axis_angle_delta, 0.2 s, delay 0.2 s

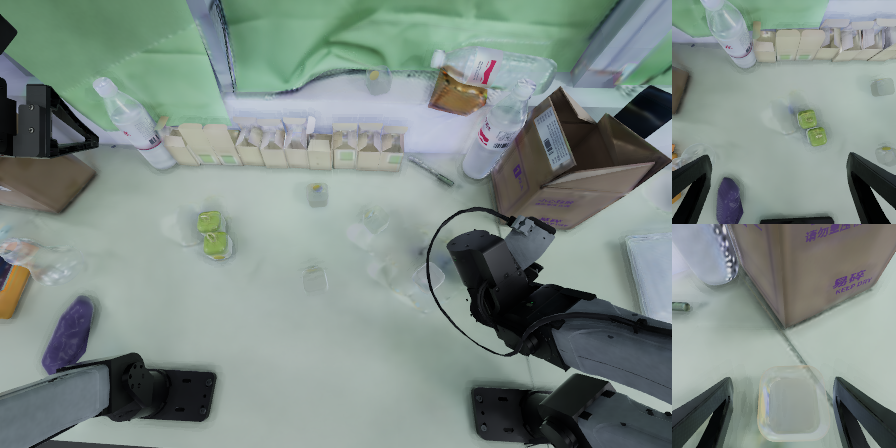R 269 -278 42, 73 -41 -55, -52 -85 -4, 71. L 270 350 303, 47 -2 -88, -1 -100 2, 98. Camera 51 1 548, 45 4 -89, 5 -100 -2

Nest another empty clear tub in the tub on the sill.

right position: -0.1 -0.3 -1.4; rotation: -0.38 0.89 0.27 3.9; gripper: 7.2
left position: 0.0 0.0 0.0
